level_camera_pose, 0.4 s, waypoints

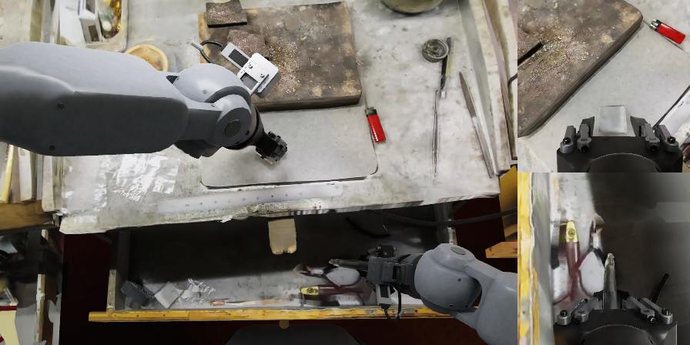R 145 1055 148, -32 92 22, 9 -21 97, 20. L -33 800 325, 21 95 22, 74 0 -68, 53. Camera 851, -6 95 32, 100 6 0
R536764287468592522509479597020 L492700331521595522574500432053

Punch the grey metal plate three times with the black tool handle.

R536761287467592523508479597000 L491698331521595522574500433054
